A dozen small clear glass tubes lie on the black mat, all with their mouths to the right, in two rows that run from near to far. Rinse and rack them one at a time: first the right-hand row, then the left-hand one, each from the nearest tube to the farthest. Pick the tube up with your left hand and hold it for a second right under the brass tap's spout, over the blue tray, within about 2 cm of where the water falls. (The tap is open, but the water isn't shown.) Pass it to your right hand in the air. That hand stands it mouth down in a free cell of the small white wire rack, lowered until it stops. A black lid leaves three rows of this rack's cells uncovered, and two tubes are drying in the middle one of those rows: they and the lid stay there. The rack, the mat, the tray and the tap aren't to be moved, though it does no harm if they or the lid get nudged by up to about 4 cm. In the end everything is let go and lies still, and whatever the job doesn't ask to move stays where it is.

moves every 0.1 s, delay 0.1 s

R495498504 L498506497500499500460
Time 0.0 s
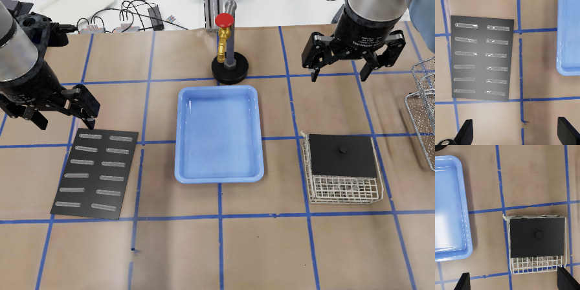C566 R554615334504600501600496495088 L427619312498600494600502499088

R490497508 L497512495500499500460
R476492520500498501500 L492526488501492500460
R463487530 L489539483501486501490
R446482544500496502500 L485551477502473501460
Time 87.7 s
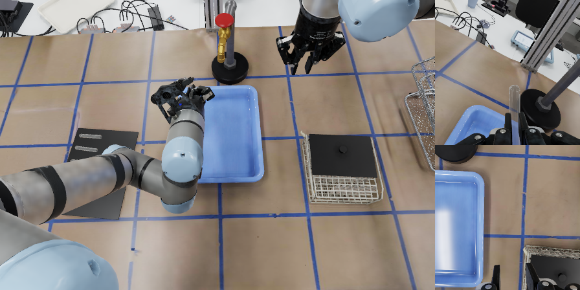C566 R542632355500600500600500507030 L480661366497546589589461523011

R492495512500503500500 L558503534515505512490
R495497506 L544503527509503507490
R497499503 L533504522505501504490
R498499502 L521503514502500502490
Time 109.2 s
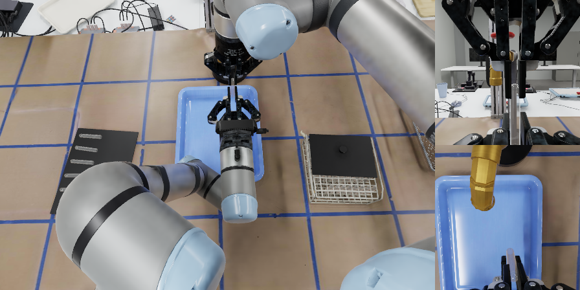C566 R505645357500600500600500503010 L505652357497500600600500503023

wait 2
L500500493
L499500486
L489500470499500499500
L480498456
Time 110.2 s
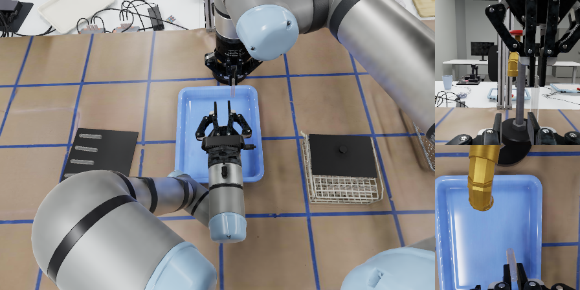C566 R506645357500600500600500503010 L496653346497506600600495503031

R568500477501492500490 L415513467470493469500
R579501466501485500490 L416515466467491466500
R577501456501471500490 L416517465465487465500
R572502450500460500490 L417518465464485465500
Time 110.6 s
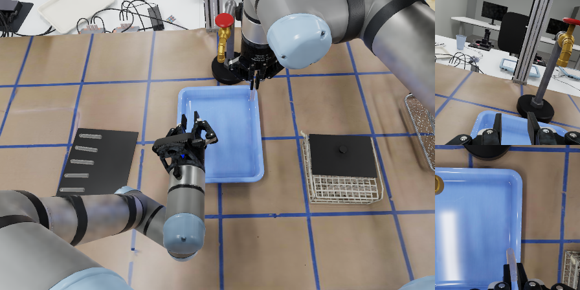C566 R521645353500600500600500509010 L476655339497530595596473512031

R564503445500451500490 L418519464464482466500
R557503442500445500490 L418519463464480467500
R552504438500443500490 L419519463464477469500
R548504436500441500490 L419519462464475471500
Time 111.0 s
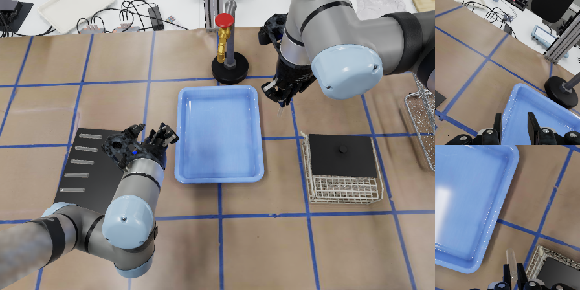C566 R537646340500600500589500545010 L456660331497558581582455535031

R545506434500441500490 L420519462464473473500
R543507434500441500490 L420519462464471475500
R542511435500442500490 L421520463464469478500
R541514437500443500490 L421520464464468480500
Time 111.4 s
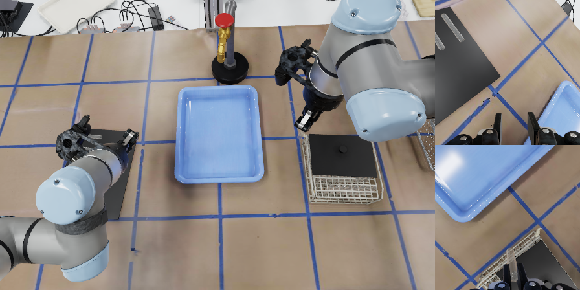C566 R548647324500600500557500582010 L436665323497581559560454565031

R539520440500450500490 L422522465464466483500
R538526443500457500490 L422523466464465485500
R534533451500469501490 L422528467465466488500
R530538458500480501490 L421532467467467491500
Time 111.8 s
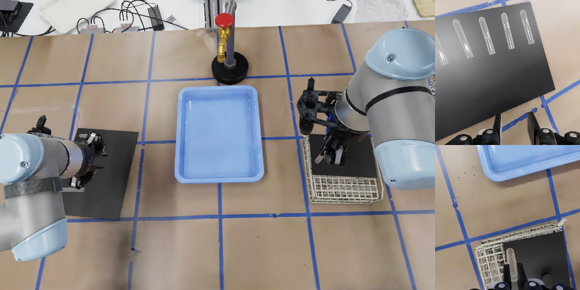C566 R558652310500600500518500598010 L416671315498595531532471590031

R524539469500488501490 L424538470472472494500
R518538478500494500490 L427543473477477496500
R513531486 L439545479484485498500
R508525492 L450546484490490498500
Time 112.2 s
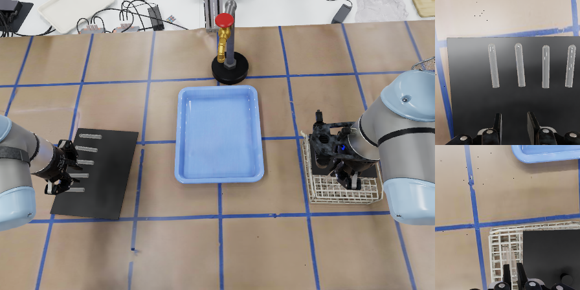C566 R564661302500600500505500600010 L398680308499600507508493599031

R505516496 L465539490495495499500
R503510498 L476532493497497499500
R502506499 L486521496
R501503499 L492513498
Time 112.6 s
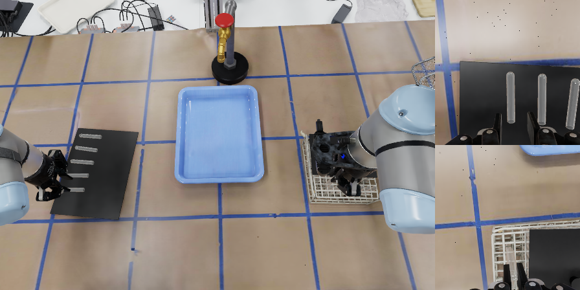C566 R565666300500600500504500600010 L388689305500600500501500600031

L496507499
L498503500
hold
hold
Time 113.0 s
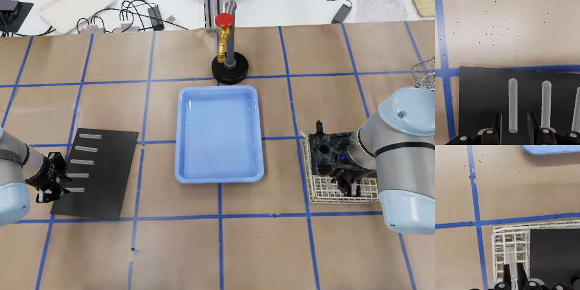C566 R566666300500600500504500600010 L387692304500600500501500600031

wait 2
R500502500 L499506500
R500504500 L499512500
R500507500 L500518499
R500509501 L500522499
R500509501 L500522499
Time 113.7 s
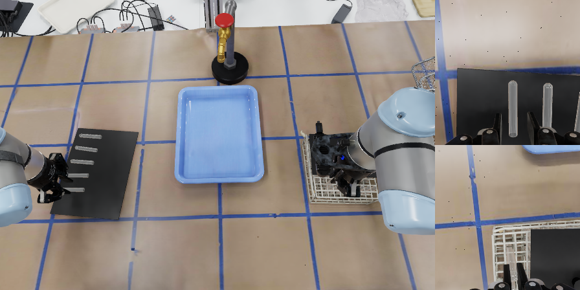C566 R566667300500600500504500600010 L387694304500600500501500600031

R500509501 L500520499
R500509500 L500516500
R500509500 L501512500
R500508500 L501508500
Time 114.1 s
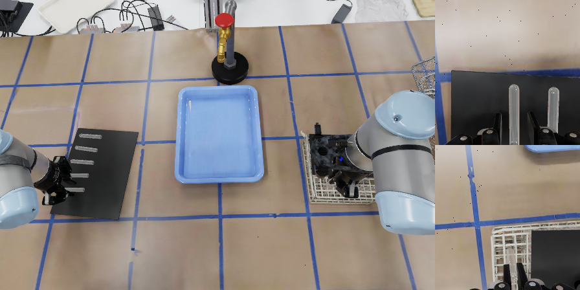C566 R566669300500600500504500600010 L386699304500600500501500600031

R500508500 L501505500
R500506500 L501503499
R500504500
R500502500
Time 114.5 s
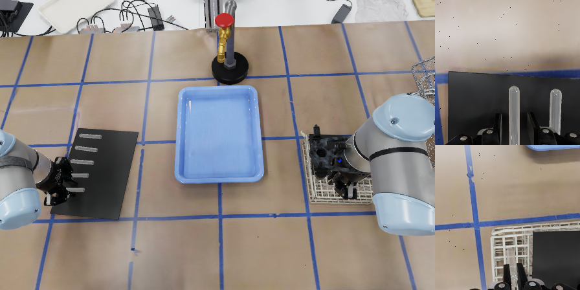C566 R566671300500600500504500600010 L386701304500600500501500600031

hold
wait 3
R500502500
R500505500
R500511500
